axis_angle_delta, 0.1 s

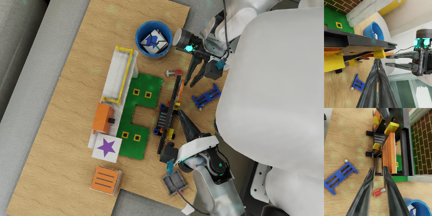R 213 -96 130, 19 73 -66, 93 8 35, 12. L 207 -11 144, 68 -69 -26, -20 -51 84, 0. Camera 202 130 955, 6 -17 -98, -94 -34 0

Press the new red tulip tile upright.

right position: 0.5 0.2 0.1; rotation: 0.90 -0.24 0.35 0.3; gripper: 1.2
left position: 0.3 -0.4 0.0; rotation: -0.78 -0.62 0.03 0.3
